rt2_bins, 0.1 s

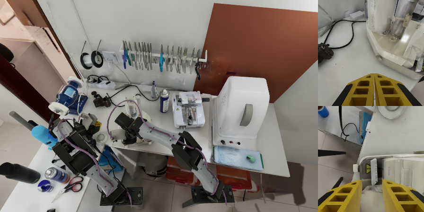R 281 219 94, 12 38 -92, 97 15 19, 27. L 347 366 137, 58 -67 -47, -75 -66 0, 0. Camera -91 49 1000, 54 -2 -84, -2 -100 0

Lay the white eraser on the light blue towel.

0 129 130 125 128 128 129 179 128 128 128 128 128 128 255
